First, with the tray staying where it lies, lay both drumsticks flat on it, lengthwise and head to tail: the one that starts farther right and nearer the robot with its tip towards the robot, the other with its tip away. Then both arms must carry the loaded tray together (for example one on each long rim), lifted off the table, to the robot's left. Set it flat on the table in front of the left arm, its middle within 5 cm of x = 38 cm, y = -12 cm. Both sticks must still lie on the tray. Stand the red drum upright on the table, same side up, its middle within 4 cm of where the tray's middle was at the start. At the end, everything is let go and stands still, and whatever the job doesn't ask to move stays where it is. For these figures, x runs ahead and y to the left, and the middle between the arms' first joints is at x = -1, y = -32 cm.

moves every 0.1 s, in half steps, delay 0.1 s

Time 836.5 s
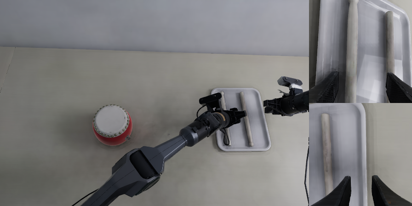C562 R611723362471593524595530500025 L573728358550575544583445500057

L385436522488484509500
L358438535485478511500
L336452542481472511500
L328464542477470511500
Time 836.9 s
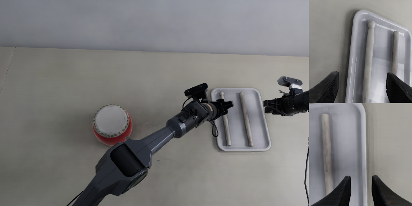C562 R611723362471593524595530500025 L556717362543578545585448509057

L326468540476470509500
L328468536476470507500
L329466534476470505500
L331466534476468503500
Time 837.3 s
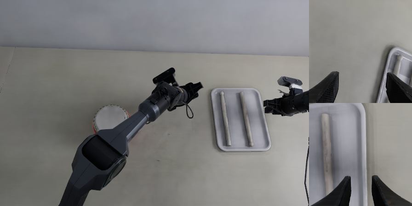C562 R611723362471593524595530500025 L529710371532584544584453529057

L331466532478468499500
L333466530480468497500
L333468524480468495500
L333470520480468495500
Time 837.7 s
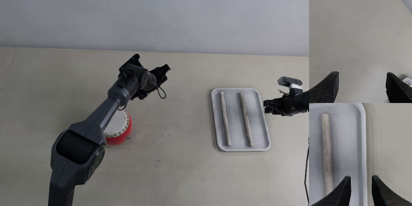C562 R611723362471593524595530500025 L498703380524588541575456550057

L332486498476468495500
L333498480472470493500
L343522448464472494500
L354544421456474492500
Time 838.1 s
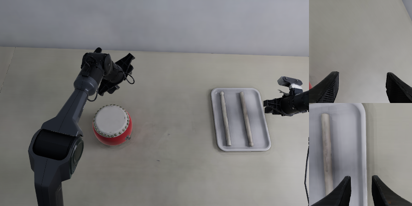C562 R611723362471593524595530500025 L474701381519591536565461565057

L377560406454476492500
L395562403453476490500
L418564410457480488500
L434562419459482488500
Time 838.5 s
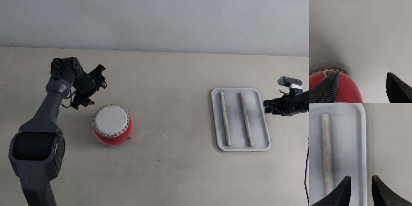C562 R611723362471593524595530500025 L452709369518597518553475581057

L459562436465488490500
L481566447470492491500
L500562458478498493500
L510552467484500493500
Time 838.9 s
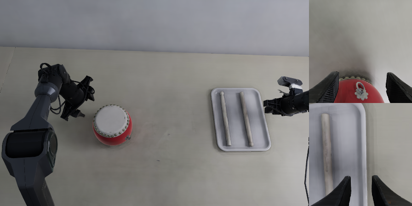C562 R611723362471593524595530500025 L444720361520598504546487588057

L511532477492500494500
L507518486494498494500
L506510490496498496500
L506506490496498496500
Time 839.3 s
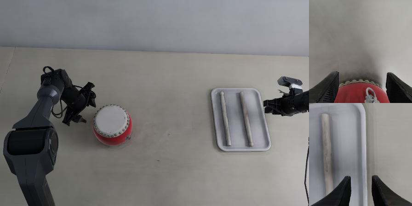C562 R611723362471593524595530500025 L445723359521598502546488588057

L506506490
L505506488496498496500
L505506488496498496500
L505506488496498496500
L506506490496498496500
L506504490496498496500
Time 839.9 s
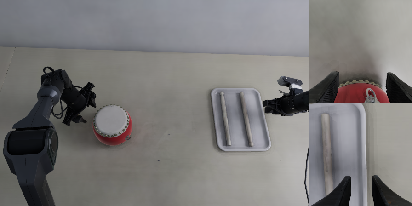C562 R611723362471593524595530500025 L445723359521598502546488588057

L506504490496498496500
L506504490496500496500
L506504490496498496500
L515504483496498496500
L527504477496498496500
L541504470496500496500
L552500467
L560500465
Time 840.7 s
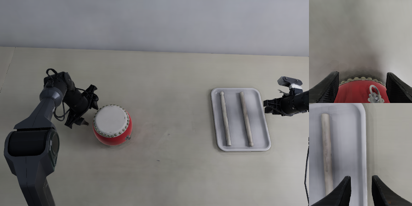C562 R611723362471593524595530500025 L448724357521598501547489588057

L566500461
L572500456496498496500
L580500450494498496500
L587502446494500496500
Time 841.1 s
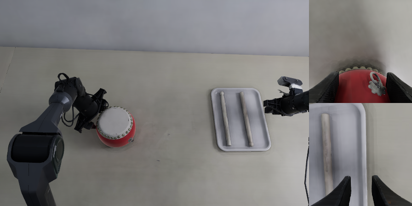C562 R611723362471593524595530500025 L458724352521598502547488587057

L591502444494500494500
L591504442494500494500
L589502442494498496500
L587502442494498496500
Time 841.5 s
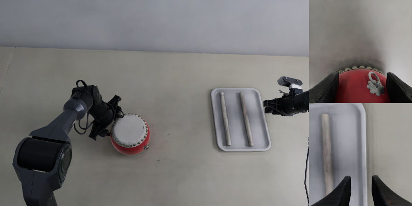C562 R611723362471593524595530500025 L470724346521598501549488586057

L585502444494498496500
L579502446494498496500
L576502448494498496500
L570502449494498498500
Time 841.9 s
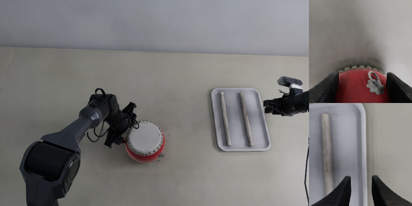C562 R611723362471593524595530500025 L483724339522598501550488586057

L566502449494498498500
L560502453494498498500
L554502455
L548500460
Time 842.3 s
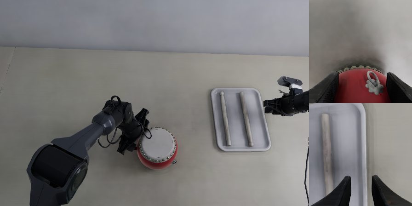C562 R611723362471593524595530500025 L493724334522598501550488586057

L544502462
L538502464
L534502466
L529502471496500500500
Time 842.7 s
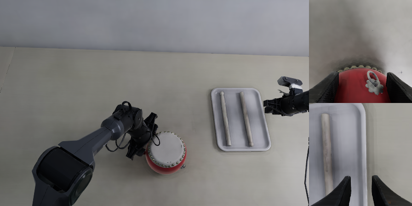C562 R611723362471593524595530500025 L500724330522597501549488586057

L525502473
L515502479
L507502484
L503502488
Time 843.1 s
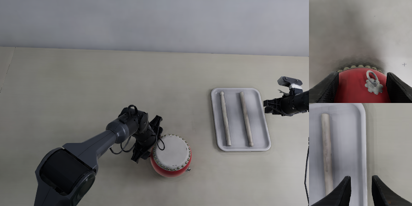C562 R611723362471593524595530500025 L504724328523597501549488586057

L501502488
L500502490
L500502490
L500502490
L500502490
L500502490
L500502490
L500502492
L500502494
L498502494
L498502494
L498502494
L498502494
L498502494
L498502494
L498502494
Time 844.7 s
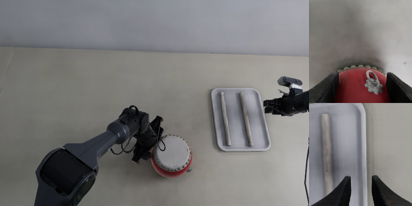C562 R611723362471593524595530500025 L504724328523597500549488586057

L500500496
hold
hold
hold
L490486508500500500468
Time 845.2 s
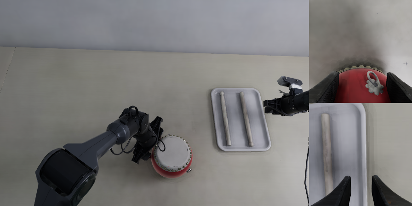C562 R611723362471593524595530500025 L504724327523597500549488586057

L479472519500500500468
L498458548510508498480
L522448575522514495500
L559448599538528496500
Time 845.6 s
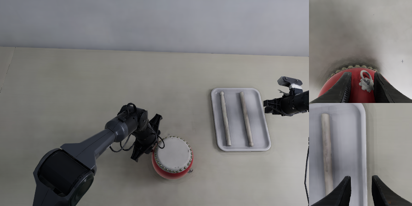C562 R611723362471593524595530500025 L504720330524597501550487585026

L581456610546538500500
L605470605550550504500
L623476598554556505500
L634490584554558507500
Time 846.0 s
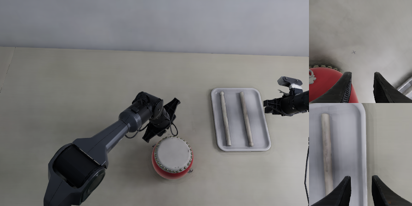C562 R611723362471593524595530500025 L518714345527595517567469568026

L640498571554558507500
L635510552548554508500
L628516540544550508500
L614516529540542506500
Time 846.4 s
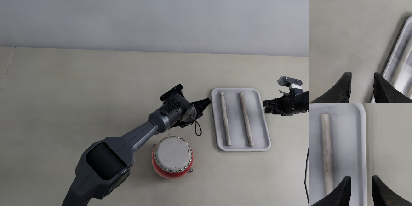C562 R611723362471593524595530500025 L541716353530590531585460534026

L601516525536536504500
L585512524530528501500
L573510524526522499500
L551510522520514499500
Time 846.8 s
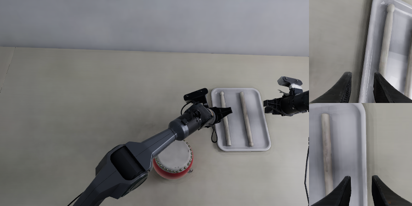C562 R611723362471593524595530500025 L557721354535586538591459510026

L535510520516510499500
L521502519512506497500
L511494519508504498500
L507488520508502496500
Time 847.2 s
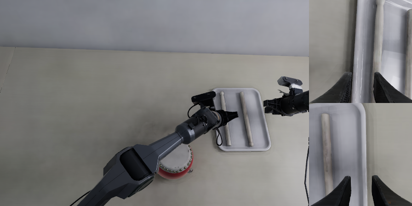C562 R611723362471593524595530500025 L562724355536584540591460504026

L505486518508502496500
L503488518506502496500
L503488516506502498500
L503488516506500498500
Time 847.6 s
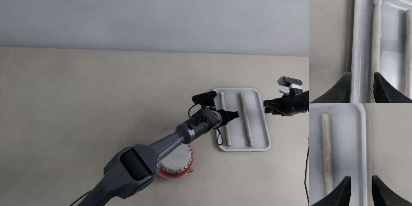C562 R611723362471593524595530500025 L562724355536584540591459502026

L503488514506500498500
L503488516
L503490516
L503490516
L501490514
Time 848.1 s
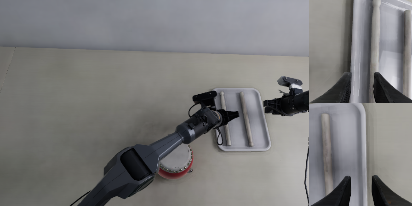C562 R611723362471593524595530500025 L562724355536584541591459502026

L501490514
L501490514
L501490514
L501492514
L501492514
L501492514
L501492514
L501492512
L503492512
L501494512
L501492512
L501494512
L501494512
L501494512
L501494512
L501492512
L501494512
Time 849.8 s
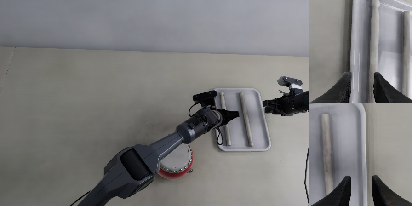C562 R611723362471593524595530500025 L562723355537583541591459502026

L500494508
L500496508
L500496508
L500496508
L500496508
L500496508
L500496506
L500496506
L500496506
L500496504
L500498504
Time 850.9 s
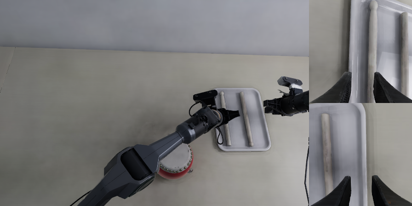C562 R611723362471593524595530500025 L563723356537583542591459501026

L500498504
L500498504
R496514502 L500512506
R494526502 L502524508
R492536502 L502534510
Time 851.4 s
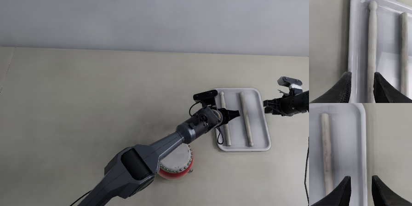C562 R611723362471593523595530500025 L563724356537583542591459501026

R490542502 L503538512
R492540504 L502534510
R492536504 L502528510
R492530504 L502520510
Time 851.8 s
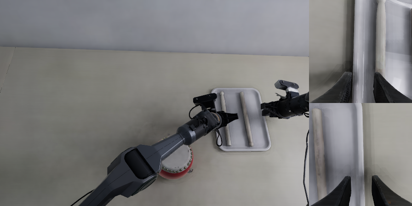C562 R611729362470593523595530500025 L564731357537583542591459501026

R494526502 L500516510
R494518502 L500508508
R494512500 L500502508
R494506500 L498498508
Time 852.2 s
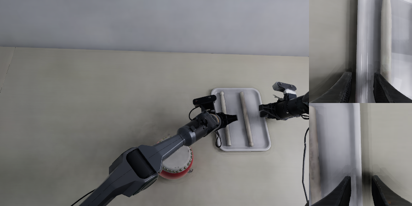C562 R611732362470593523595530500025 L564733357537583542591459500026

R494506500 L498496506
R494504500 L498498506
R496504500 L498496506
R496504500 L498498506
R496504500 L496498506
R496504500 L496498506
R496504500 L496498506
R496504500 L496498506
R496502500 L496498506
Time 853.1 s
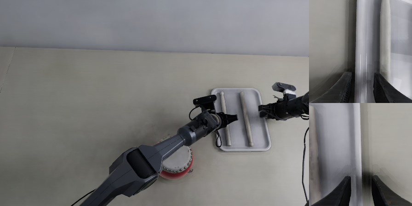C562 R610732362471593523595530500025 L564733357537583542591459500026

L496498506
L496498506
R498500500500500500475 L496498506500498498474
R498502500500500500475 L496498504500498500474
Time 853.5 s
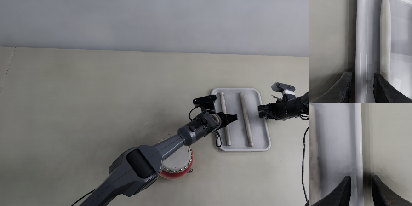C562 R610733362471593523595530500012 L564733357537583542591459500013

R500500500500500500489 L498498504500500500487
R498500500500500500493 L498498502500500500490
R498500500500500500493 L498498502500500500490
R498500500500500500493 L498498502500498498490
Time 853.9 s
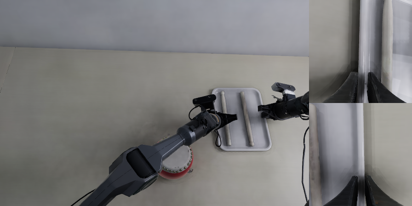C562 R610733362471593524595530500008 L564733358537583542591459501011

hold
hold
hold
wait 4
R492492502 L492490504
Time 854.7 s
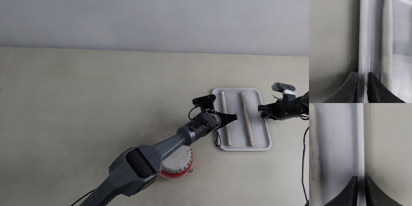C562 R610733363471593524595530500008 L564733358538582542591458501011

R486482505 L486480505
R472472509 L473470511
R465460514 L465462516
R453452520 L453456522
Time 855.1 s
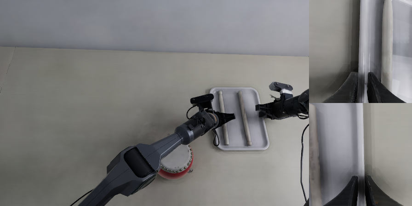C562 R607732363470593523595530500008 L561732358536583542591460501011

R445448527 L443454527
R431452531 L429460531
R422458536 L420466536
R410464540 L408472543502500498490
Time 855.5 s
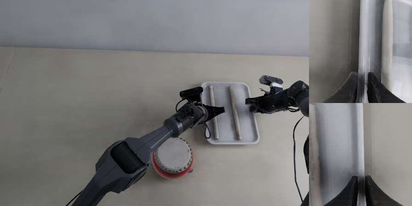C562 R595727368470593523595530500008 L548727363536583542592460501011

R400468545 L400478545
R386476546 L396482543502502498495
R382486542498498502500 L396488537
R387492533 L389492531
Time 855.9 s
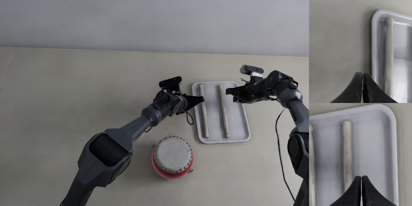C562 R578723375471592525595530502000 L532724370536583543591459502000

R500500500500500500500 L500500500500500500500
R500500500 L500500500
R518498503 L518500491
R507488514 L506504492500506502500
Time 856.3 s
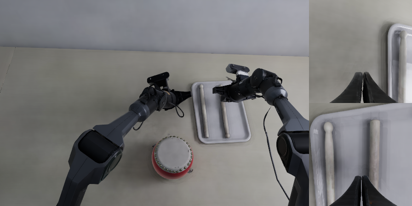C562 R570724375470593522595530503000 L525723373536583543591459503000

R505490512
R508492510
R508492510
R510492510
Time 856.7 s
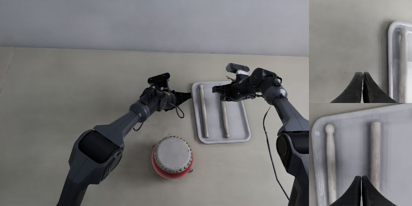C562 R569723376470593523595531502000 L525723373536583543591459502000

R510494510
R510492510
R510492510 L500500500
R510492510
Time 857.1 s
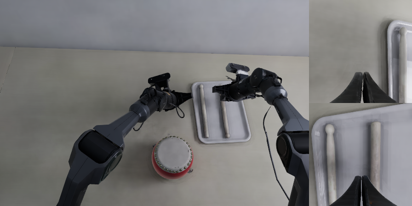C562 R569723376470593523595531502000 L525723372536583543591459502000

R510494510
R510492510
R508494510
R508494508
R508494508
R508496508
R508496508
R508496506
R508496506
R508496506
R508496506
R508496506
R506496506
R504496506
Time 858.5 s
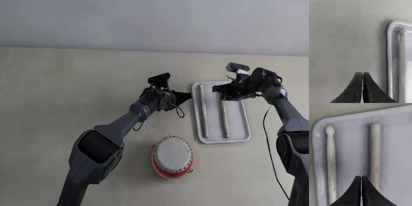C562 R570723376470592523595530502000 L525723372536583543591459502000

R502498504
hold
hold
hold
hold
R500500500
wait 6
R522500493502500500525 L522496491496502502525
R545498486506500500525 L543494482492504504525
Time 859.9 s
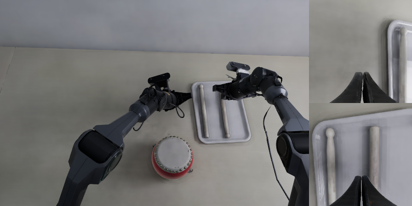C562 R570723377471592524595530502004 L525723372536583542591459502003

R577494478510500498517 L567492473484504509518
R597488475514500499500 L584498460481506513500
R595486477514500499500 L580504456483504515500
R585490480510500500500 L568508459487502515500
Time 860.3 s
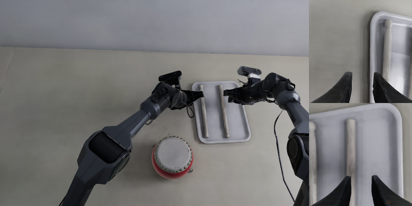C562 R581723373472592528596529503025 L535720370535587536592462503025

R559498485506500500500 L547516470491500512500
R539506488 L531524480492500510500
R518504493 L515522489496500508500
R508498498 L506518494
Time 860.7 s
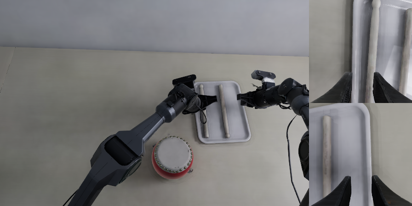C562 R591724371472591530596528503025 L544721365531590531594466505025

R502496500 L502510496
R502494500 L502506498
R502494500 L502506498
R502494498 L502508498
